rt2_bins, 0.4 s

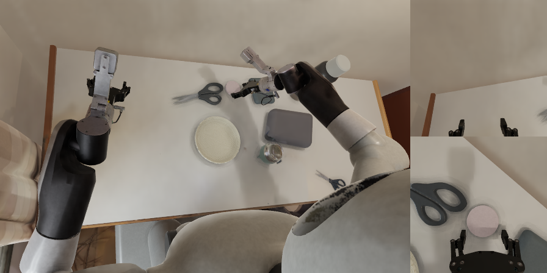R 545 -257 33, 27 22 -94, 64 -77 0, 69. L 465 235 184, 80 -9 -59, -14 -99 -3, 69. Camera 148 198 850, 22 -32 -92, -8 -95 31

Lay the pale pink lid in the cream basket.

0 138 137 119 128 128 128 0 128 128 128 128 128 128 0
